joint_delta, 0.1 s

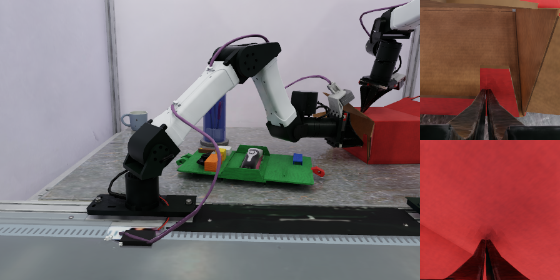R joints -2 118 108 -70 -5 49, 416 -274 139, 17 9 -98, -75 -64 -19, 0. L joints -50 143 85 54 32 2, 333 -234 59, 13 -99 -5, -99 -13 -1, 0. Camera -551 157 300, 96 4 -26, 4 -100 0

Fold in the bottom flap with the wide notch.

R489510497514549490500 L505472453530503496500
